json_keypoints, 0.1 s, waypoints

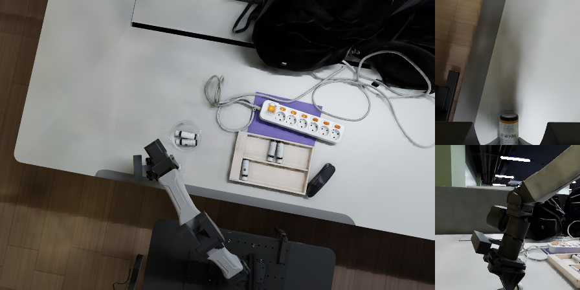R 312 313 31, -8 34 -94, 97 23 0, 20. Camera 326 114 1508, 7 2 -100, 18 -98 -1
{"arm": {"points": [321.7, 272.4, 143.2, 292.9, 308.1, 30.5, 331.6, 317.4, 30.7]}}

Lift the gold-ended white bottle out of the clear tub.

{"arm": {"points": [320.7, 272.9, 135.6, 295.4, 308.9, 23.0, 323.8, 316.5, 22.8]}}
